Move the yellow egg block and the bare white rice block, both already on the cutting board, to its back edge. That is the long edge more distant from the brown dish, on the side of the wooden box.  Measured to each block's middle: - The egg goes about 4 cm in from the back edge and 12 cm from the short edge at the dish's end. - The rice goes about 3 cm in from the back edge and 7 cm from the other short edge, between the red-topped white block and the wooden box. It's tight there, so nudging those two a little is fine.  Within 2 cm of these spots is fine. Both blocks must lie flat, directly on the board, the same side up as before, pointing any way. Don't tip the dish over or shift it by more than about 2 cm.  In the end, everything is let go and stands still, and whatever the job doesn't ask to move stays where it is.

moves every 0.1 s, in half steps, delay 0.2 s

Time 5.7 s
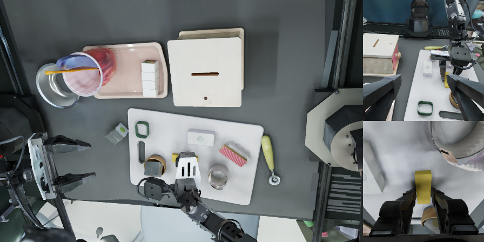C619 R463677128461592499497498400024 L424626155596528502496509600061

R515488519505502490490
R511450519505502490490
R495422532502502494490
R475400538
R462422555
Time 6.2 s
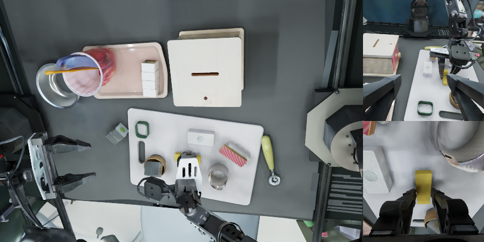C619 R465672131466594502498501400024 L424626155596528502496509600061

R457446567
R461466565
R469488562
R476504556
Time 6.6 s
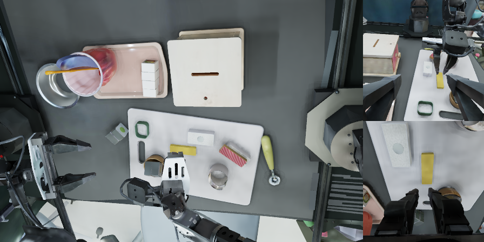C619 R459663141466594502497501400014 L424626155596528502496509600061

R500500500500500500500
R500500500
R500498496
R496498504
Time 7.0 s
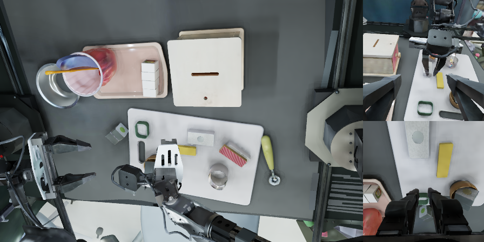C619 R458663145466594502496501400014 L424626155596528502496509600061

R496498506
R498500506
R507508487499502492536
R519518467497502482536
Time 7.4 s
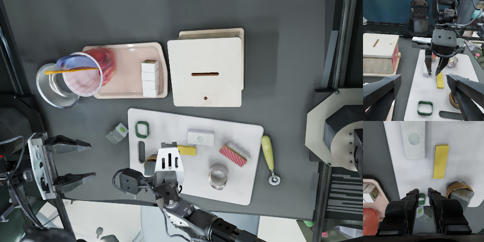C619 R457663145466594502497501400014 L424626155596528502496509600061

R524534454498502476523
R526548448498502476505
R519554467499502484500
R511554487499502492500
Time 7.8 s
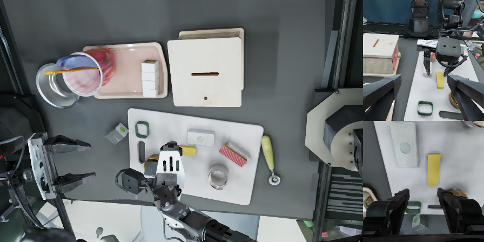C619 R461668139478597501496501400049 L424626155596528502496509600061

R504546498
R504540500
R508536503
R510532505
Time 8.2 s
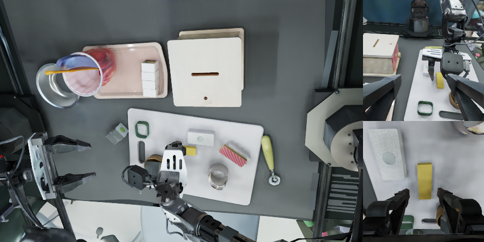C619 R461675136480598501496500400049 L424626155596528502496509600061

R512528505
R512528505
R514526505500500496465
R517526507500500494465
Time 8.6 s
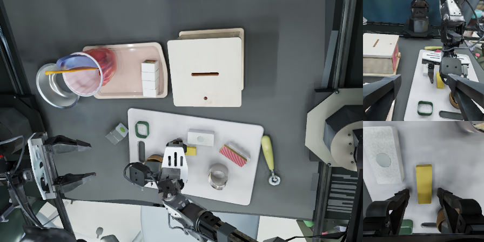C619 R460677136478598500496499400049 L424626155596528502496509600061

R518524505500500494477
R520524500500500494490
R522526500500500494490
R520526500500500494490
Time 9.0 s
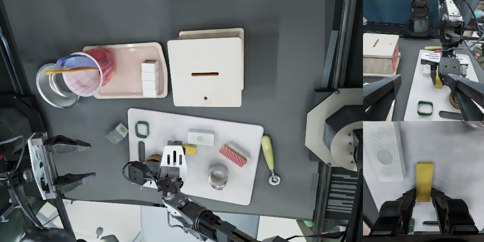C619 R460677137478597501495499400024 L424626155596528502496509600061

R514488497501500492490
R510450497501500492490
R493432513
R465418531
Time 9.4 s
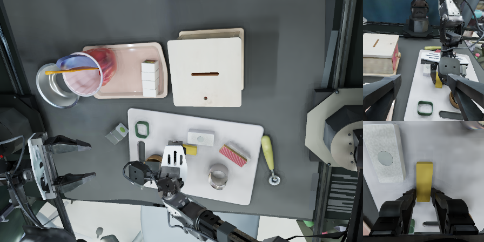C619 R462676137482598502494501400024 L424626155596528502496509600061

R460446551
R463472561
R470488556
R476496544
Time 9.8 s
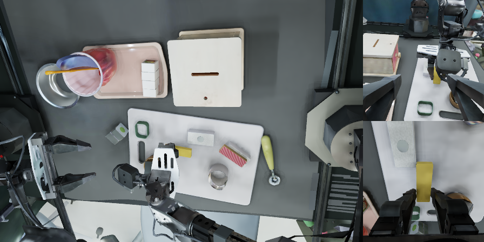C619 R457668144482598501496500400024 L424626155596528502496509600061

R486502529
R488506521
R490510519
R488510519
